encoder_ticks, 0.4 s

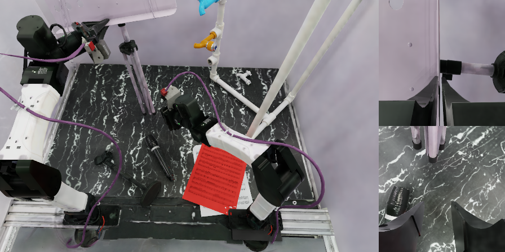R joints 43 98 67 1 -3 0, 356 35 145, 59 62 -51, 71 -70 -3, 36. L joints 2 92 97 -1 51 67, 474 208 470, 65 -76 6, -21 -25 -94, 3. Camera -89 -39 878, 49 -1 -87, 2 -100 3
2533,3167,2807,2058,2009,2053,36,2066,3089,3153,2040,2633,2812,3

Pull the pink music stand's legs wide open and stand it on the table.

2529,3296,2903,2246,1996,2042,36,2103,3128,3197,2169,2767,2908,0
